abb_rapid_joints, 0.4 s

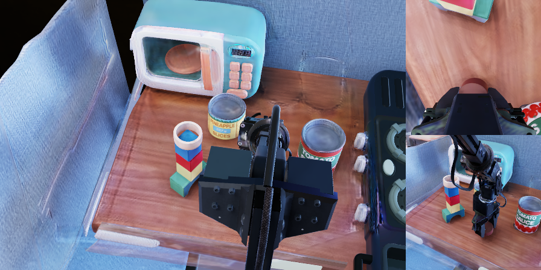R joints 2 18 25 1 44 -76, 310 12 30, 0 0 -100, 98 -22 0, 42. Camera -108 13 730, 58 12 -80, 21 -98 0
MoveAbsJ [2.0,18.4,25.0,0.9,44.4,-76.2], vmax, fine, tool0;
g_MoveTo 41.7;

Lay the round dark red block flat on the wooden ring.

MoveAbsJ [3.5,8.4,20.0,0.9,59.0,-72.2], vmax, fine, tool0;
g_MoveTo 0.0;
